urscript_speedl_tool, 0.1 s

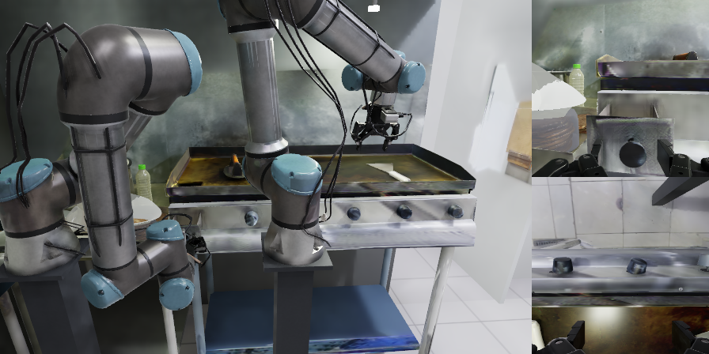R 363 292 1042, -1 97 22, -100 0 -6, 87. L -261 527 862, -20 12 97, 98 0 20, 60. Camera 465, 0 35 94, 100 0 0

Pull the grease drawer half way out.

speedl(in_tool([0.000, 0.000, 0.000, 0.00, 0.00, 0.00]), a=5) # right
rq_move(0) # right
speedl(in_tool([0.016, -0.004, -0.032, 0.00, 0.00, 0.00]), a=5) # left
rq_move(81) # left
